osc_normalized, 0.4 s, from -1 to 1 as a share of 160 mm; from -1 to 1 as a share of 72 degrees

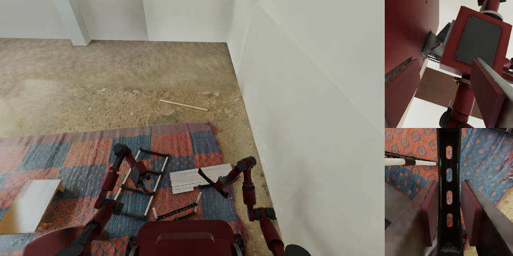R 453 -224 337, -4 31 -95, 49 -82 -28, 19. L 372 210 511, -83 -55 -9, 10 -31 95, 46. Camera -50 1 1460, 68 -4 -73, -3 -100 3

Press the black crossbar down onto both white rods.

[-0.088, 0.421, 0.383, 0.181, -0.105, 0.385, 1.00, 0.000, 0.000, 0.000, 0.000, 0.000, 0.000, 0.01]
